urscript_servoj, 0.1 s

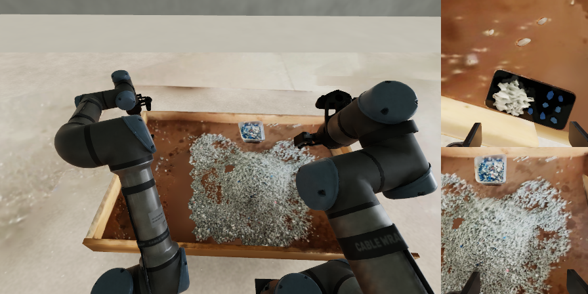R joints -72 -52 -112 -79 81 15, 366 -319 428, 48 -2 -88, 0 -100 2, 88. L joints -68 -132 -63 -74 89 95, 763 413 118, 2 -2 -100, -96 -29 -1, 88. Camera -78 -34 901, 67 0 -74, 2 -100 1
servoj([-1.2629, -0.9117, -1.9583, -1.3706, 1.4070, 0.2564]) # right
rq_move(0) # right
servoj([-1.1847, -2.3095, -1.1028, -1.2856, 1.5501, 1.6569]) # left
rq_move(0) # left

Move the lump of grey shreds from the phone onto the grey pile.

servoj([-1.1979, -2.3801, -1.0145, -1.3181, 1.5763, 1.6998]) # left
